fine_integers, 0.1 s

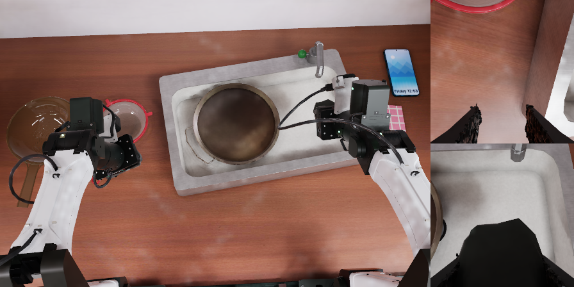R 391 -237 158, 65 7 -75, 11 -99 0, 47. L 306 222 118, 24 -25 -94, 27 -91 32, 31. Camera 19 34 909, 38 -1 -93, -4 -100 -1
39113,-23706,15788,-29022,-1561,-10893,4735,30640,22247,11777,27970,4480,2882,3117

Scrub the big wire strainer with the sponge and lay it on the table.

39126,-23700,15786,-29035,-1569,-10908,562,32807,18014,12979,27127,5718,2201,2672
